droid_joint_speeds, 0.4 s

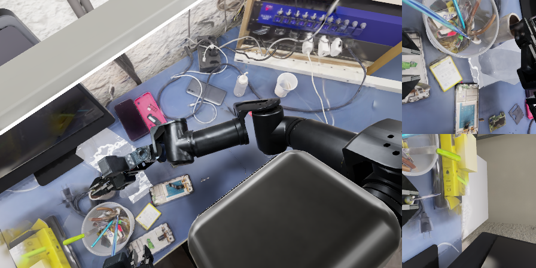R joints -39 -4 76 -74 -32 10 17, 366 283 128, 9 94 -32, 100 -10 0, 11. L joints 87 35 31 -164 47 46 16, 133 264 137, 50 -14 -85, -26 -97 0, 26. Camera 162 33 853, 22 -15 -96, -58 -82 0

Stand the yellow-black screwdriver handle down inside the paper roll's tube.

[-0.05, -0.01, 0.07, 0.00, -0.07, -0.03, -0.03, 0.75, 0.00, 0.00, 0.00, 0.00, 0.00, 0.00, 0.00, 0.76]
